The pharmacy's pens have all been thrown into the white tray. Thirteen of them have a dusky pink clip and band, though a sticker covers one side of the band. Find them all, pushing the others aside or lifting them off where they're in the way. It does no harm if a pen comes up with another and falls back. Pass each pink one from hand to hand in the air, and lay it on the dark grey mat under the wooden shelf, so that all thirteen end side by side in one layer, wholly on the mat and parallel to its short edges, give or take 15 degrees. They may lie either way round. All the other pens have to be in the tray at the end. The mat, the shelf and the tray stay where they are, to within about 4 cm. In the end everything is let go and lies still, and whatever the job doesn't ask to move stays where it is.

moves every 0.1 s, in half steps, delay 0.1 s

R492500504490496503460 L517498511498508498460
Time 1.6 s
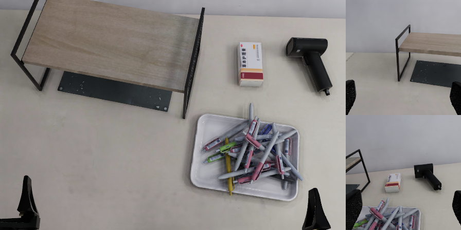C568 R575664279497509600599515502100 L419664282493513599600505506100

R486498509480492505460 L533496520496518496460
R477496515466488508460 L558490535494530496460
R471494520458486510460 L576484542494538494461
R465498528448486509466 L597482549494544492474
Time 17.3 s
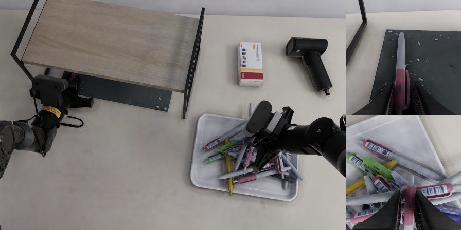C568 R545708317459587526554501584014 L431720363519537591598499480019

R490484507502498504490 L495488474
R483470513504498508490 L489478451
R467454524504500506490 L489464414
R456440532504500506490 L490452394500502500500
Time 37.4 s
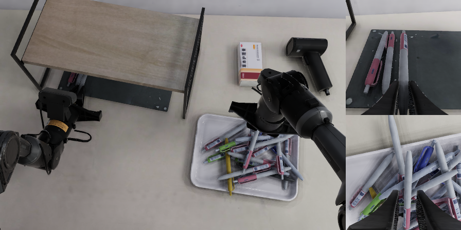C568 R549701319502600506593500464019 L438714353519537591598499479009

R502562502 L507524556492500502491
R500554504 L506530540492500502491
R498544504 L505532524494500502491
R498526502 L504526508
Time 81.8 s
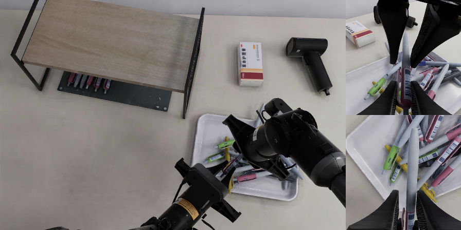C568 R537692303485598515570522432019 L528695295565535567572500430014

R525476483492516494500 L375516493490472507490
R531508480490524493500 L350504512488462507490
R535524484487528491500 L343500524488458505490
R539536482487532491500 L346504546490460503490
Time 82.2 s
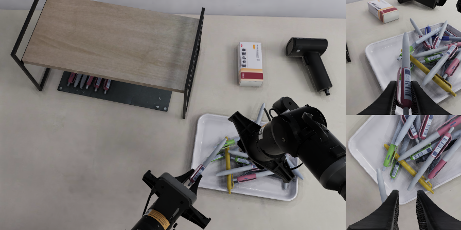C568 R539687302486598514564520426019 L509700292554543573580500440014

R541544480485532491500 L347512566494460502490
R541548480485532489500 L360516586498464500490
R539550484485532489500 L373518597502470498490
R537552484485532489500 L388522608506476496490
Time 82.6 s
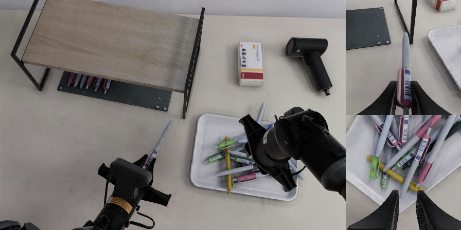C568 R543692299491599510550513415019 L483703304535548581592500461014

R537552482485532491500 L394528612508478498490
R537548482487530491500 L406528615508482498490
R535546482487528491500 L418524621510484495490
R531540484487524491500 L441522625514488495490
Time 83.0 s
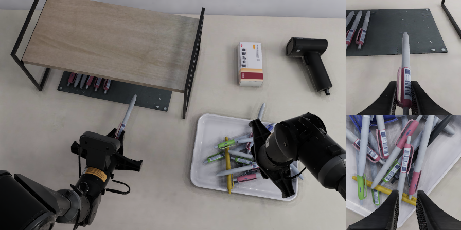C568 R548698298496600506535507407019 L464709322523547585597500474014

R529538484487522491500 L455520625516490495490
R527534485490518493500 L476516613516494497490
R525532485490516493500 L491512603516498497490
R519524487492510494500 L498504566512500497490
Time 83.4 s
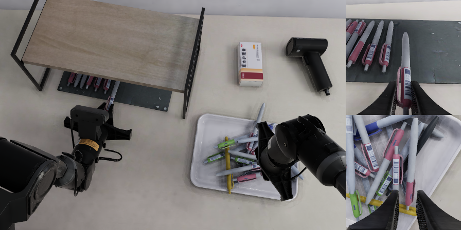C568 R550702296498600503524503403019 L457714341519541589598499480014

R515520489494504494500 L500498534508500500490
R513516489494502494500 L499494514
R513514489494500494500 L499492510
R511514489494500494500 L499492510
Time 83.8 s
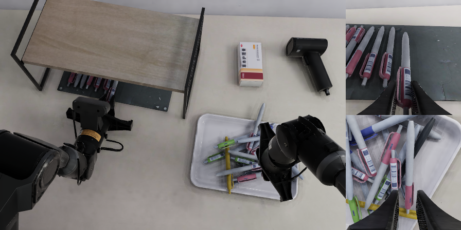C568 R551703296499600502521502402019 L458716346520539590598499479014

R511514489494500494500 L498492508
R510512491496500496500 L498492506
R508508494 L498494504
R504504498 L498496504
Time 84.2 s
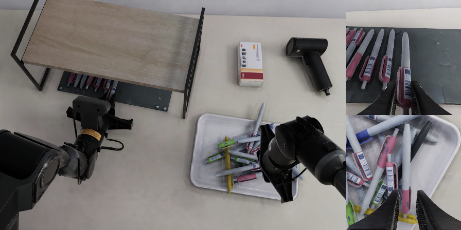C568 R552704295501600500521500402019 L458715347520538591598499479014

hold
hold
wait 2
R500518502 L503504518
R502536502 L506508538
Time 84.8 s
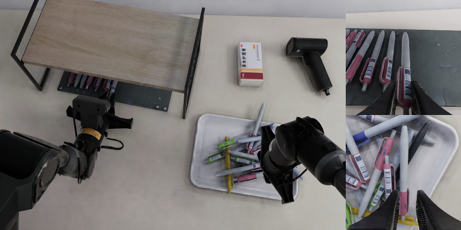C568 R552705295501600500520499402019 L458714348520537591598499479014

R502552502 L509516552502500500490
R502558500 L509524554
R500548502 L508532538
R500538502 L505534522
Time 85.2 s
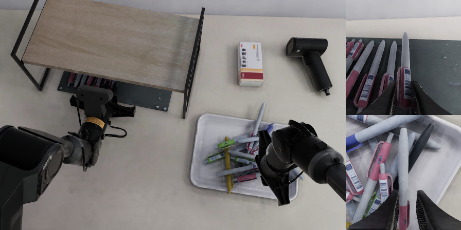C568 R553713295501600500520499402019 L459716356519534592598499480014

R500520502 L504526506
R500508500 L502518500
L502510498
R502502498 L502508498
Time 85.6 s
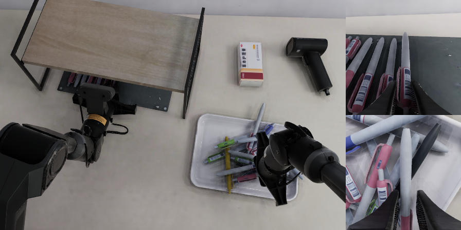C568 R553716295501600500520500402019 L459718358519534592598499480014

R502502498 L502508496
R502502496 L504508496
R502502496498500498480 L502508496498500500514
R502502498498500498480 L502506498498500500506
R502502494498500498491 L502504498
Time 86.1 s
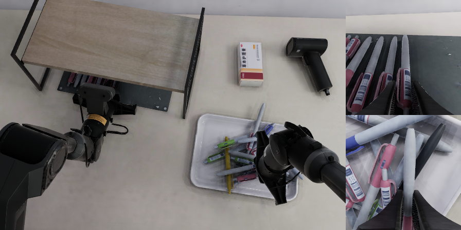C568 R553716296501600502520501402009 L459719358519535592598499480019

R502502494498500498491
R502502494498500498491
R502502494
R500502494
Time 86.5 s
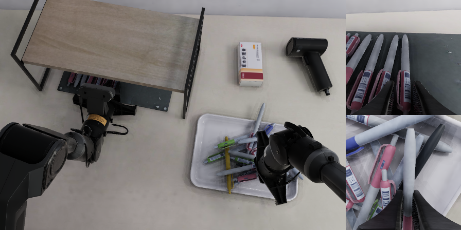C568 R553716296501600502520501402009 L459720358519536592598499480020

R500490494 L495490474
R500476496 L489480449
R500456496 L491462412
R494436504 L498446392504504498500
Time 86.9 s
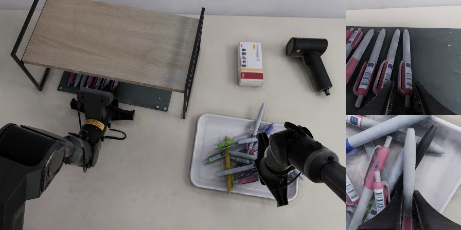C568 R553716295502600499520499402009 L458720355519537591598500480020

R483416519510490505491 L524440383504510498507
R471408528515482509491 L546440381502514498507
R458418534519466511491 L578446390504520498500
R446430539521454515491 L601450396506524496500
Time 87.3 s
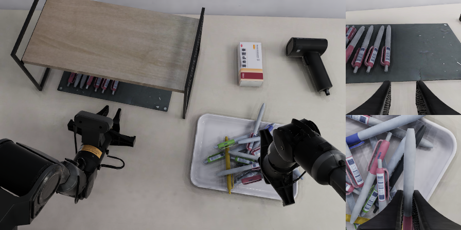C568 R553706294503600499526498403009 L463711333525538589596501472026

R438442541523446517491 L611454402506526496500
R434448542523444519491 L615456404504526496500
R436450541523448519491 L615460404502526498500
R438450541525450519491 L613466402500526500500
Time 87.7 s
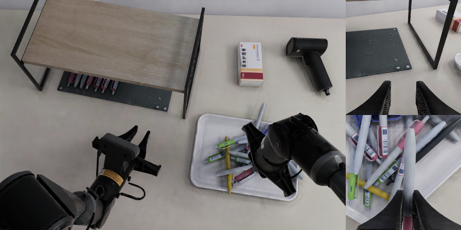C568 R546700298497600505552506415009 L483703317541535584590499456026

R446454541525460517491 L611468402498526502500
R454456537523466515491 L613466406498526500500
R464462534519480513491 L615464408500526500500
R472466530517490511491 L615466408500526500500
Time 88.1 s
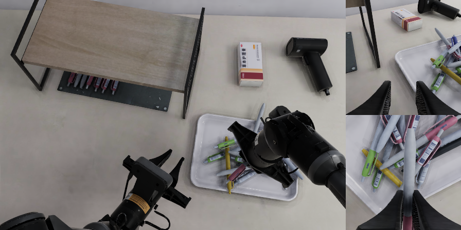C568 R541698300491599508568512427009 L501699302553535577583500443026

R477468525515496509491 L598470421500522500500
R479470525513498509491 L581474434500520500500
R479470525513498509491 L546484461500510500500
R481472523513498509491 L519490483
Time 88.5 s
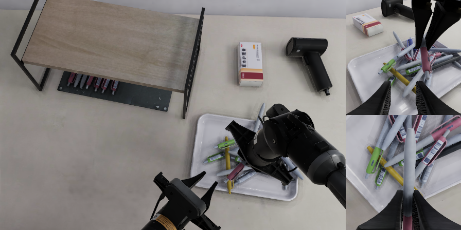C568 R540697301489599509571514431009 L519694288564535568573500431026

R485478517510500507491 L504494496
R491486513508500506491 L500494498
R494492506 L500494498
R498496504 L500494498
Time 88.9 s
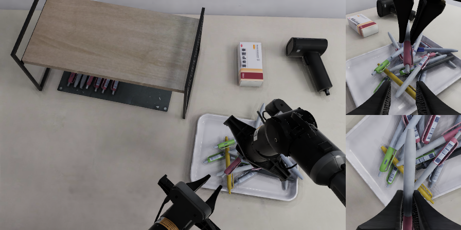C568 R538694303486598513570520432009 L521694287565536567572500431026

L502494498
L502496498
hold
hold
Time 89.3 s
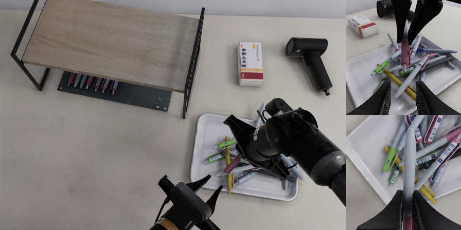C568 R538694303485598514570520432009 L521693286565535568572500431026

hold
L515500515500502498500
L530502530502502496500
L540504542
L543508548502502498500
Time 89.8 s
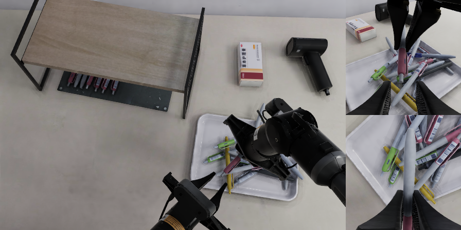C568 R538694304485598514570520432009 L524692289566533567572499430026

L534510540
L526510533
L513510519
L505512510
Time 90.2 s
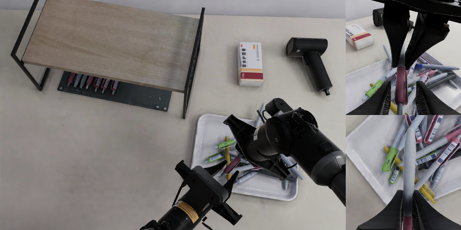C568 R538694304485598514570520432009 L530692295567532567572498430026

L500512504
L498512504
L498510504
L498510504
L498508504502500502474
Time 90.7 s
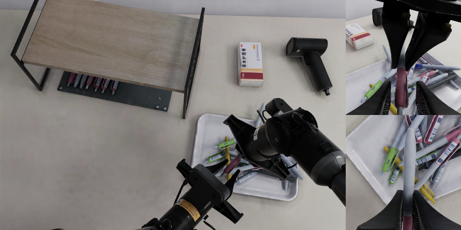C568 R538694304485598514570520432009 L531693295567533567571498430026

L500504502502500502474
L500500502502500500488
L500500500500500500488
L500500500500500500488
hold
R500500500500500500514
R500500500500500500511
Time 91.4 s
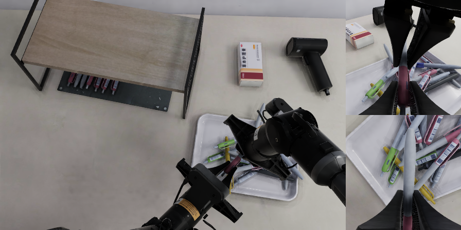C568 R538694304485598514570520432010 L530694295566533567571499430012

R500500498500500500507
hold
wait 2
R506476494 L481510489500498500490
R509452489498502498500 L461526476498496502490
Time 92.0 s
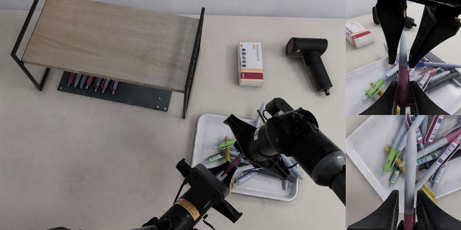C568 R538693304485598515570521432019 L530694295566533567571499430012

R511458487494508498500 L413528477492482504490
R513476485492516496500 L375522481486470507490
R513506487488522495500 L350514498484460507490
R511522489488526495500 L340510513484456507490
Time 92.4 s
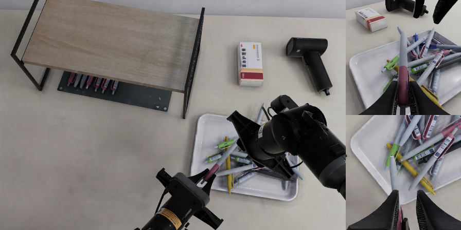C568 R538687302485598514567521428019 L516698292558539571577500436012

R512532491488528493500 L346514536488458505490
R512542491485530491500 L351520558492460504490
R513548489483530491500 L360524584496464502490
R513550489483530491500 L375526597500468500490
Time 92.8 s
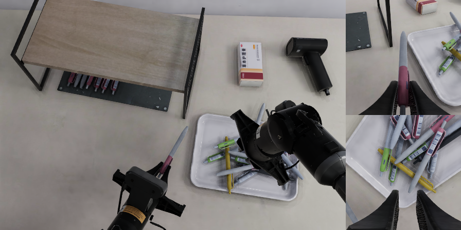C568 R539690302488599511554516417019 L491701299539546580590500456012

R511550489484530493500 L392528606502474498490
R513550487486530493500 L400534610504478498490
R513548487485526491500 L412534613506482498490
R513546487485524491500 L428530616508484496490
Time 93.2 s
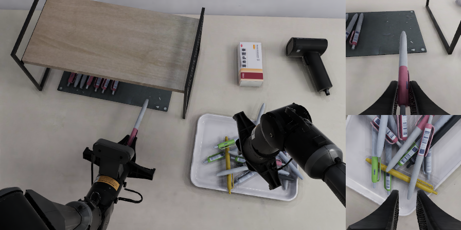C568 R539696301491599506540509409019 L472707317525546585596501471012

R513542489488522493500 L446528617510488495490
R511538489490520493500 L460526616512490495490
R511534489490516493500 L480522605512494495490
R513530489490514493500 L493518593512498495490
